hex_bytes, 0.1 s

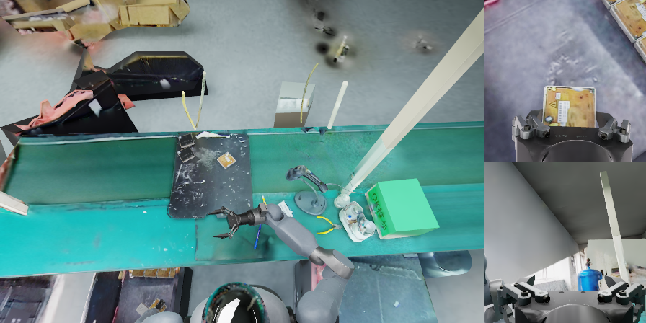R -149 1091 293, -92 -29 -26, -30 12 95, 102. L -526 1754 -23, -20 97 16, 58 -1 81, 80. Camera 1329, -1 88 48, 100 1 0

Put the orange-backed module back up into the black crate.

8008008008008008000197ED80382D800800800587
